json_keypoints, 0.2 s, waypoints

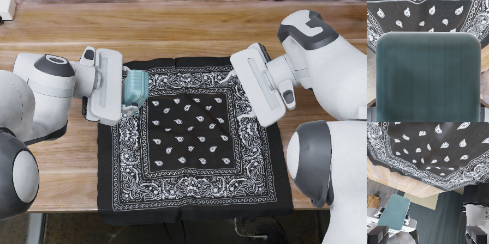R 532 -142 207, -26 89 -39, -89 -38 -27, 78. L 558 111 211, 1 -90 -43, 100 1 0, 76. Camera 17 -3 1134, 44 -1 -90, -3 -100 0
{"right": {"points": [563.4, -248.1, 252.9, 575.6, -123.3, 220.0, 488.8, -160.3, 193.3]}, "left": {"points": [556.6, 219.1, 262.5, 606.4, 111.4, 211.1, 510.0, 109.9, 211.0]}}

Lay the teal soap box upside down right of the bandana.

{"right": {"points": [572.6, -234.1, 231.5, 592.3, -108.0, 209.3, 500.5, -135.3, 188.5]}, "left": {"points": [555.5, 187.8, 243.4, 599.5, 73.8, 207.3, 513.9, 72.7, 208.1]}}
